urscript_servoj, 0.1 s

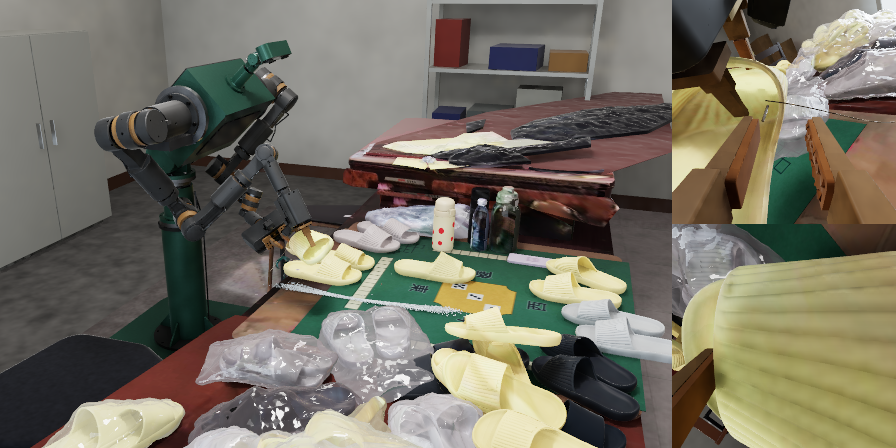R joints 148 -125 50 103 -46 -109 -22, 377 -183 205, 51 -11 -85, -56 71 -42, 60. L joints -99 -113 155 -95 -71 -14 141, 285 -150 182, 77 -64 -1, -58 -69 -44, 22. Camera 1007 -1675 853, -32 88 -34, 94 35 0
servoj([2.5840, -2.1786, 0.8677, 1.7997, -0.8075, -1.9034, -0.3815]) # right
rq_move(43) # right
servoj([-1.7269, -1.9788, 2.7013, -1.6521, -1.2383, -0.2528, 2.4574]) # left
rq_move(176) # left

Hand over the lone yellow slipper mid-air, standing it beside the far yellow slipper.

servoj([2.5780, -2.1852, 0.8575, 1.7981, -0.8147, -1.9074, -0.3775]) # right
rq_move(56) # right
servoj([-1.7046, -2.0104, 2.6732, -1.6501, -1.2379, -0.2151, 2.4806]) # left
rq_move(177) # left
